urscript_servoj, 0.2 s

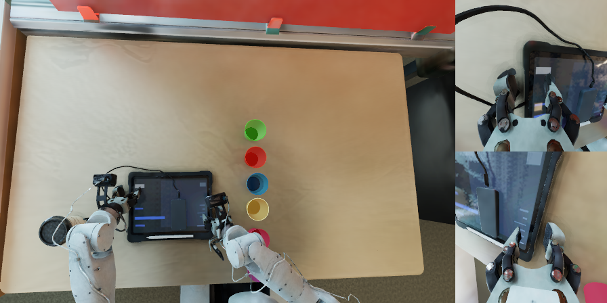R joints -73 -100 41 -84 -72 37 61, 333 163 21, 33 40 -85, 23 -91 -34, 48. L joints 85 -52 -97 -81 35 -11 -57, 422 450 21, 50 -21 -84, 6 -96 28, 52. Camera 448 199 1008, 12 -10 -99, -1 -99 10
servoj([-1.2733, -1.7382, 0.7175, -1.4600, -1.2493, 0.6375, 1.0600]) # right
rq_move(153) # right
servoj([1.4898, -0.9128, -1.6949, -1.4097, 0.6034, -0.1863, -0.9978]) # left
rq_move(144) # left

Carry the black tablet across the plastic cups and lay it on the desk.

servoj([-1.2662, -1.7524, 0.7100, -1.4562, -1.2603, 0.6617, 1.0842]) # right
servoj([1.4966, -0.9109, -1.6957, -1.4396, 0.5976, -0.1591, -1.0311]) # left
rq_move(143) # left
